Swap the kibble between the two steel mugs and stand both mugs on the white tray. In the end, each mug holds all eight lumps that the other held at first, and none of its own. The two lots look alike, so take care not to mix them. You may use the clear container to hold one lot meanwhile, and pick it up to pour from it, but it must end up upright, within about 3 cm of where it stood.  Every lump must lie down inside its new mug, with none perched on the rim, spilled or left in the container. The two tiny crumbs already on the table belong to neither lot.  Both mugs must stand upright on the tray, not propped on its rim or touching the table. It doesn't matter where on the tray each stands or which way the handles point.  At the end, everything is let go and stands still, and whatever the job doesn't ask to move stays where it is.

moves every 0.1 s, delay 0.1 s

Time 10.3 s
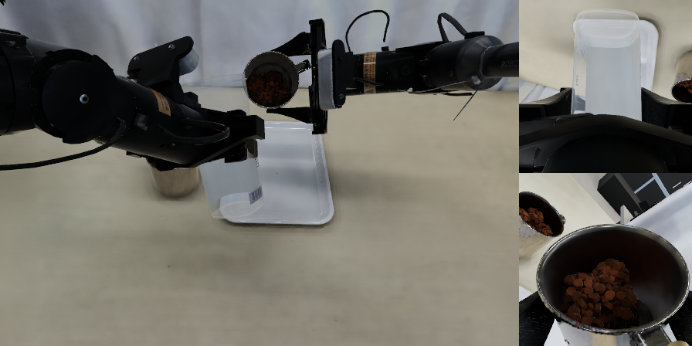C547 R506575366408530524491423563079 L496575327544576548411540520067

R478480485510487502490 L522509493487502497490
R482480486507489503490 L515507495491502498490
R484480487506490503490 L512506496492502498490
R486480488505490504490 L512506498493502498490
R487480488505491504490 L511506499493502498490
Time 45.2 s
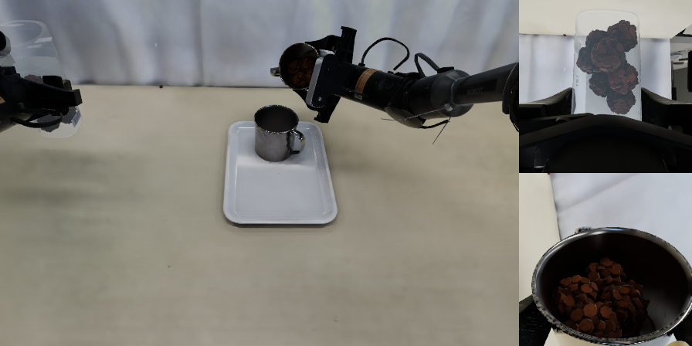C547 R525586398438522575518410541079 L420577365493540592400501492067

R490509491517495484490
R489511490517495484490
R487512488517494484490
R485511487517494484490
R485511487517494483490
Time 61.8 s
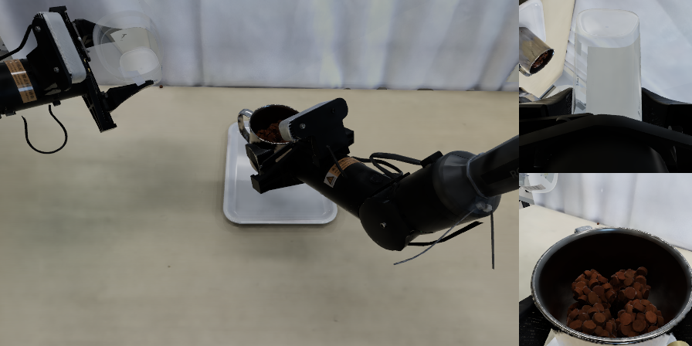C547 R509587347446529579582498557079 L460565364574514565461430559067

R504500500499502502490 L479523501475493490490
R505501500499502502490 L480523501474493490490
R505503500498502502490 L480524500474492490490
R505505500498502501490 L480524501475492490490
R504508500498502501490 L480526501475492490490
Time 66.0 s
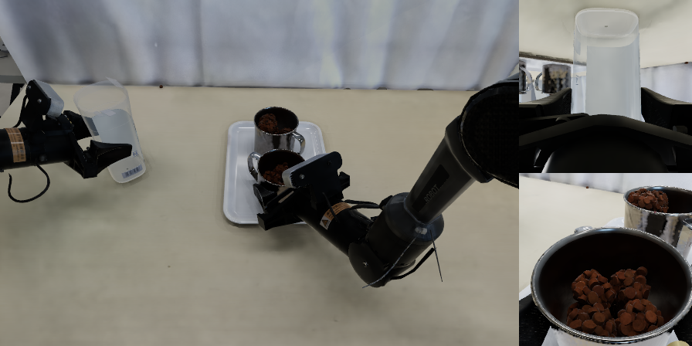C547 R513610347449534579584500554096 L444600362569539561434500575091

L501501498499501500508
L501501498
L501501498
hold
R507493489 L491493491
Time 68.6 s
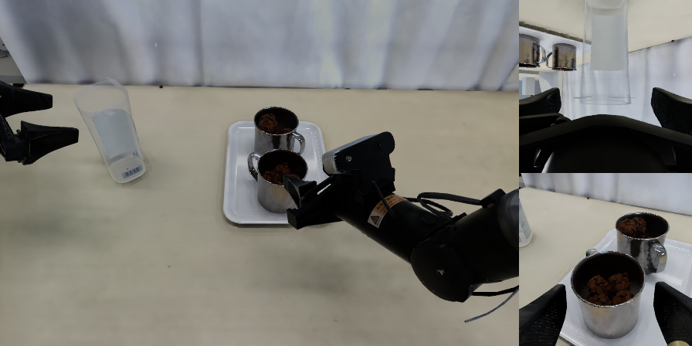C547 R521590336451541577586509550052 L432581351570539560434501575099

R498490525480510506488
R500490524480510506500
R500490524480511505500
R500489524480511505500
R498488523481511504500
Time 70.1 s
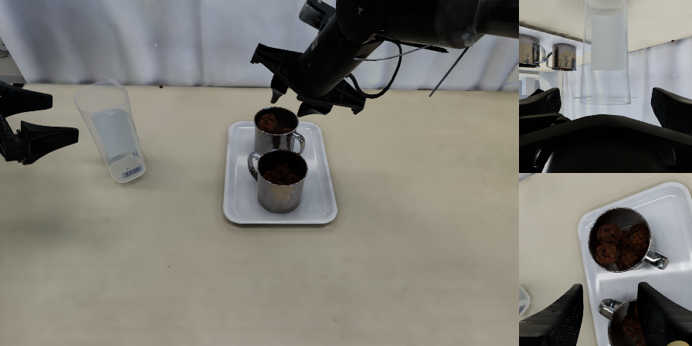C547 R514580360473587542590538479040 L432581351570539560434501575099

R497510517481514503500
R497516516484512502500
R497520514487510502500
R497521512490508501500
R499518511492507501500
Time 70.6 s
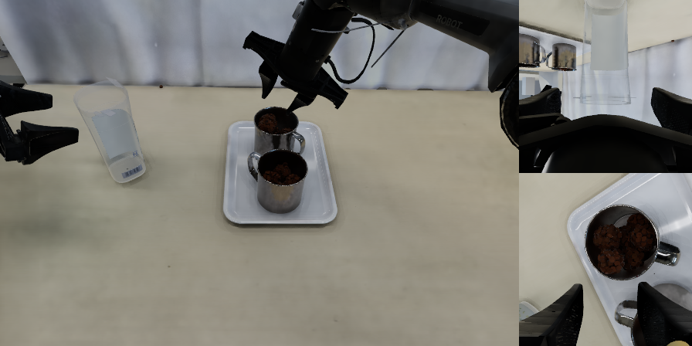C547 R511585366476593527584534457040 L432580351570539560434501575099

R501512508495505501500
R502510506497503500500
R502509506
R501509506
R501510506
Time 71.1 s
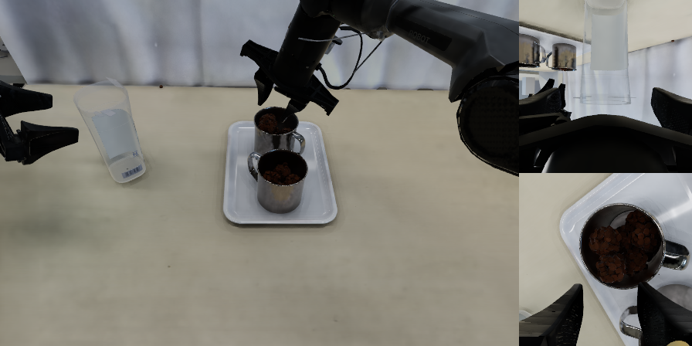C547 R510589368476594523582532453040 L432580351570539560434501575099

R501510506
R501510506
R501506506
R501503506
R501502506
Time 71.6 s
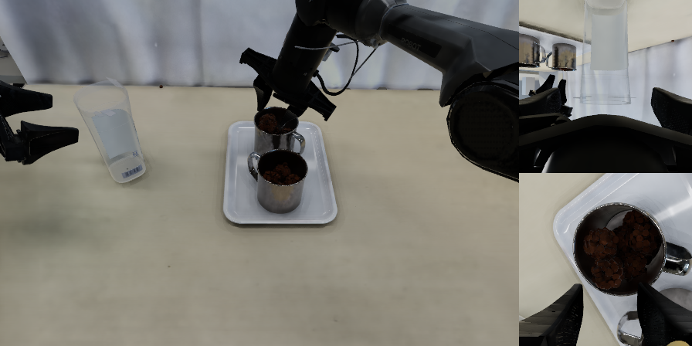C547 R510592368477595522582531453040 L432580351570539560434501575099

R501502505
R501501505
R501501505
R501500504
R502500503
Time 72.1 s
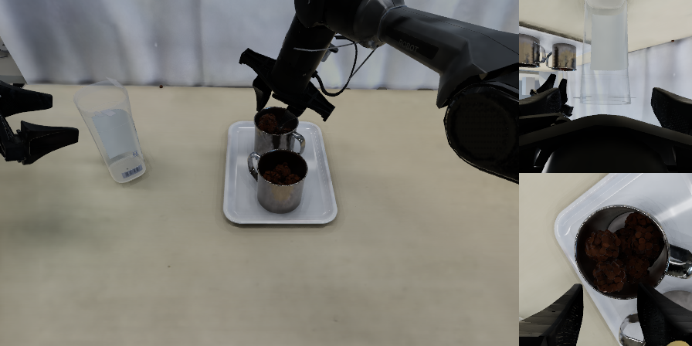C547 R510593369477594523582532453040 L432580351570539560434501575099

R502500501
hold
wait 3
R499507501
R498512503
R498514503501500500500
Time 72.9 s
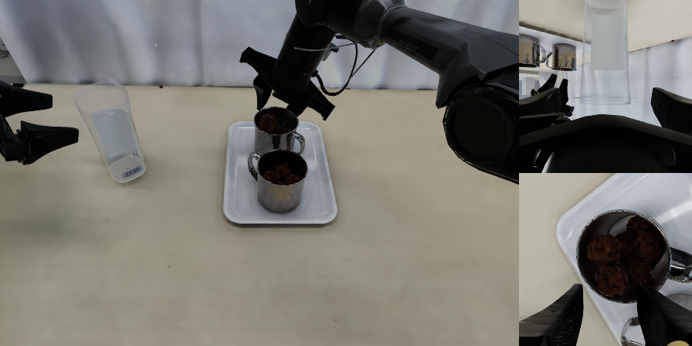C547 R510594370476594524582533453040 L432580351570539560434501575099

R498514503
R497512502
R497512501
R497511500
R497511500
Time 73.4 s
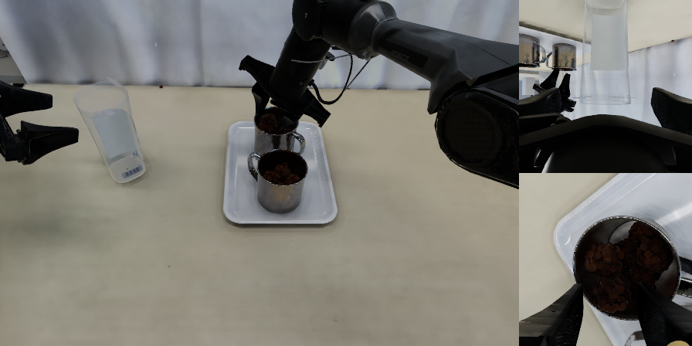C547 R509598371476594525581534452040 L432580351570539560434501575099

R496511500
R497508500499499500495
R497504500499499500495
R497501500500499500492
R497499499500500500492
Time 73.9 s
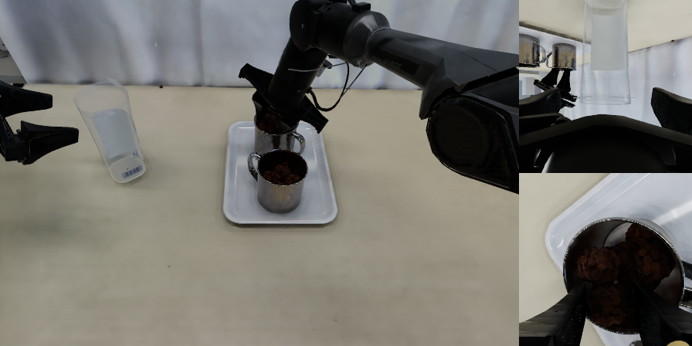C547 R509601372476594524581533452033 L432580351570539560434501575099

R498499498500500500492
R498499498500499500492
R499500498500499500492
R499500498499500500492
R500500498500500500495
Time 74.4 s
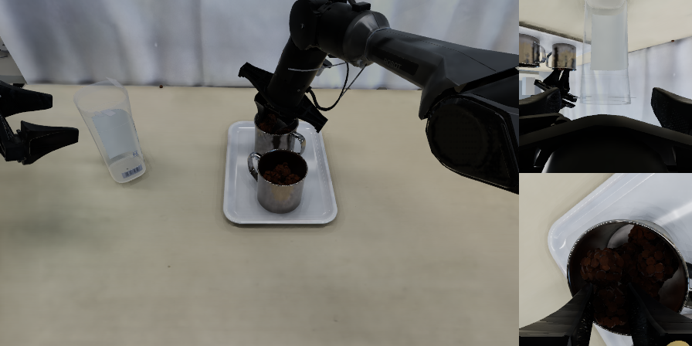C547 R509601372476594525581533452025 L432580351570539560434501575099

R500500499500500500495
R500500499500500500506
hold
hold
hold
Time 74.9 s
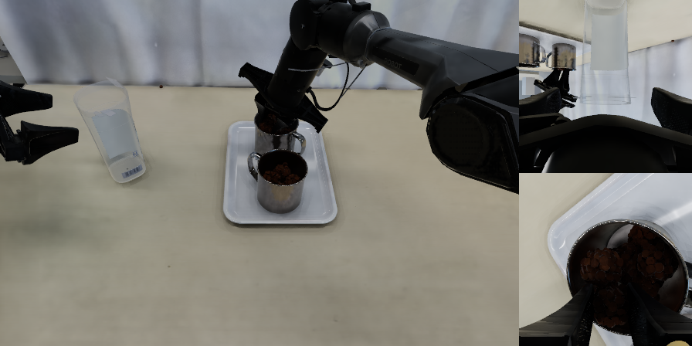C547 R509601372476594524581533452025 L432580351570539560434501575099

R501493499500500499500
R502486499501500499500
R507483504504500495500
R512480509507500492500
R513485514508500491500
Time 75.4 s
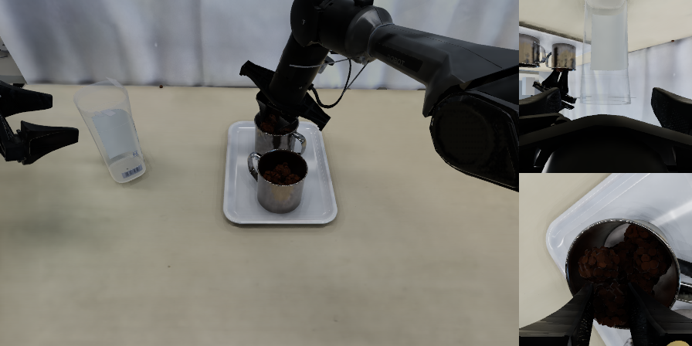C547 R511598372480595526583530452025 L432580351570539560434501575099

R512489514507501492500
R509493513506501493500
R506497510505500494500
R505502508504500494500
R504505507503500494500
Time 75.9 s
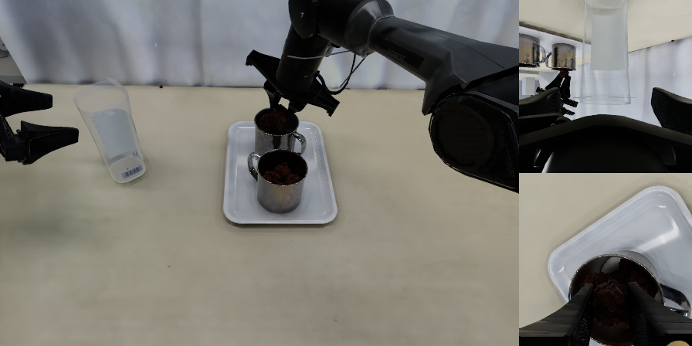C547 R515596376489594533585526454025 L432580351570539560434501575099

R503506508503501495500
R503506508503501495500
R502504506503500496500
R500501505502500497500
R499499504
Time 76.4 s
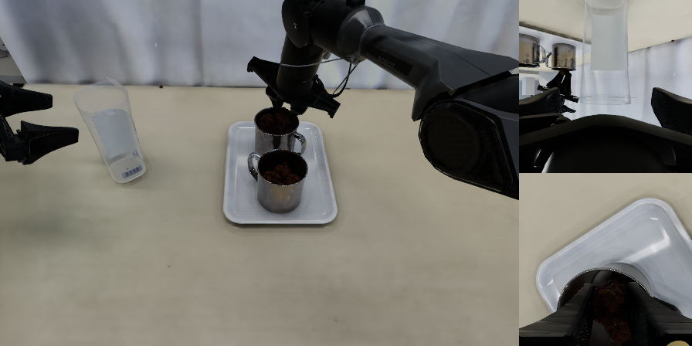C547 R517598378494593535586523454025 L432580351570539560434501575099

R498499503
R499500502
R499500502
hold
hold
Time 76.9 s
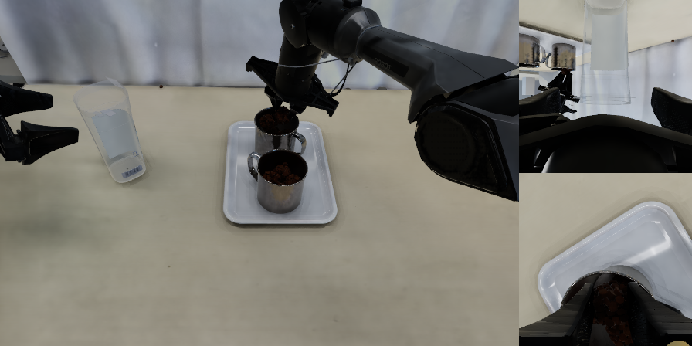C547 R516598379495593536586522454025 L432580351570539560434501575099

hold
hold
hold
R500500500500500500514
R500500500500500501510
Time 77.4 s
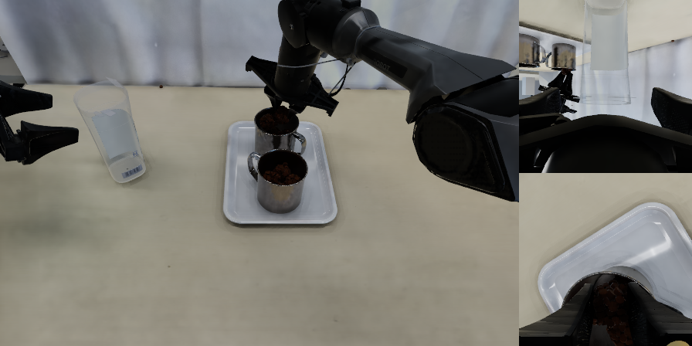C547 R516598379495593536586522454030 L432580351570539560434501575099

hold
hold
hold
hold
R501489495
R501477491
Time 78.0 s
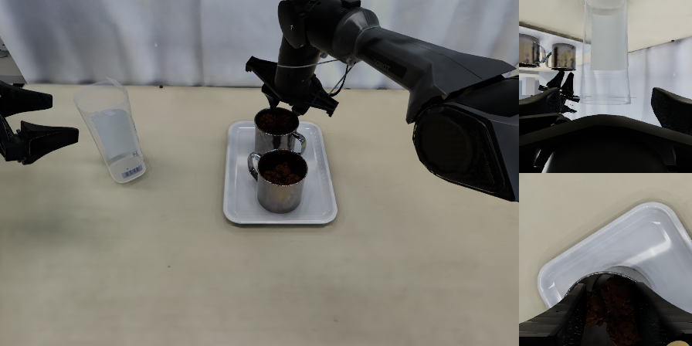C547 R516598378495593536586522454035 L432580351570539560434501575099

R506464485504500501519
R510457479506500501519
R516462476509500501535
R521468477511500501527
R522475480511500501513
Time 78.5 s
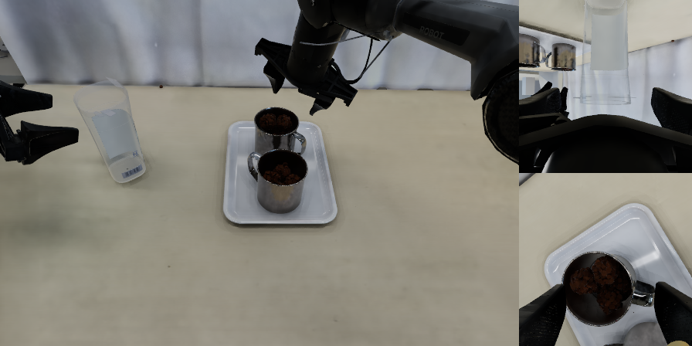C547 R522584369494590542586526456078 L432580351570539560434501575099

R517482486508499501500
R515487489507499501520
R515490490507500501520
R516493491506500501510
R515493494506501501500
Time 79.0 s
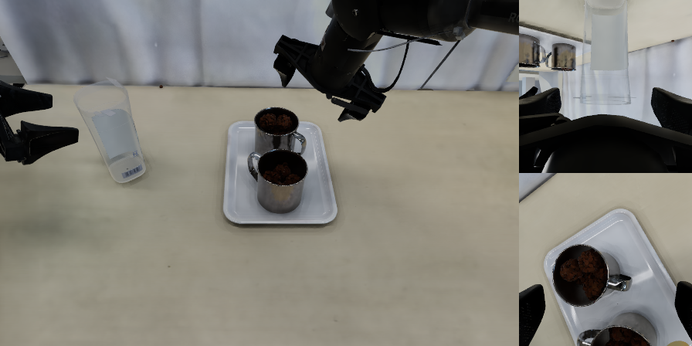C547 R527579362492586550586532459098 L432580351570539560434501575099

R513494496505500500500
R511494497504500500500
R510494497504500500500
R509495497504500500500
R509495497504500500500
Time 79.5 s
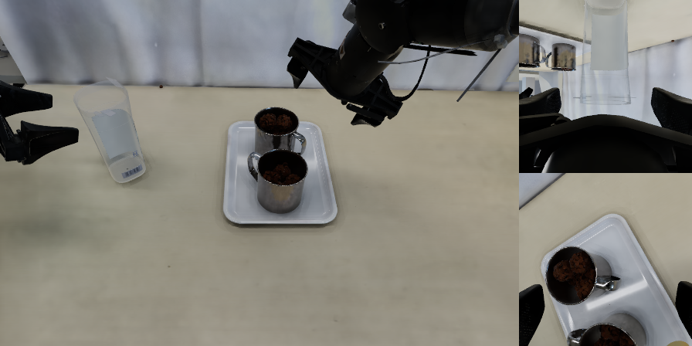C547 R531578360492584554586534461098 L432580351570539560434501575099

R508496498503500500500
R506496500
R504496501
R503496502
R503497502
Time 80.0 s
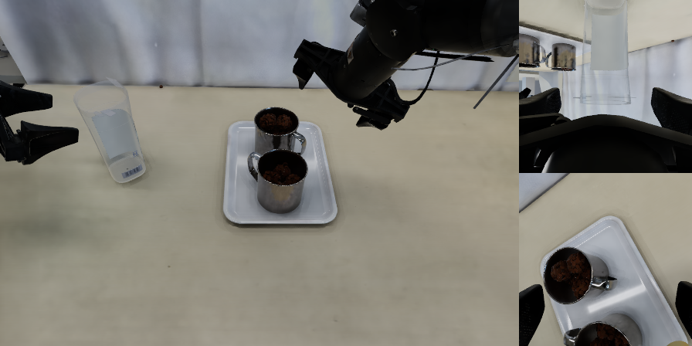C547 R532578359491583555585535461098 L432580351570539560434501575099

R503497502
R503497501
R502498501
hold
hold
hold
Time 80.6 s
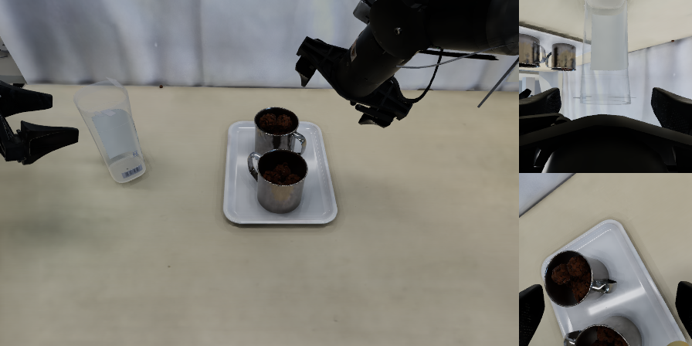C547 R533577359491583556585535461098 L432580351570539560434501575099

hold
hold
hold
hold
hold
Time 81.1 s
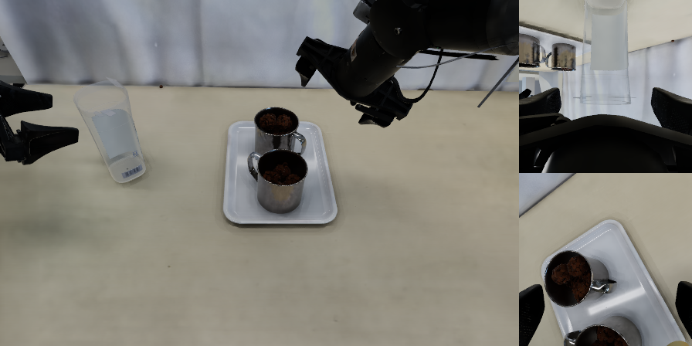C547 R533577359491583556585535461098 L432580351570539560434501575099

hold
hold
hold
hold
hold
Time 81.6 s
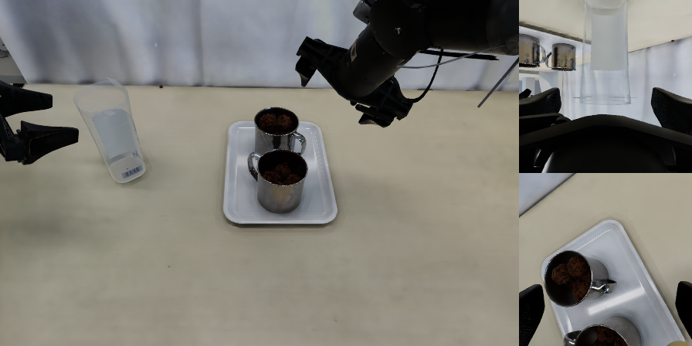C547 R533577359491583556585535461098 L432580351570539560434501575099

done
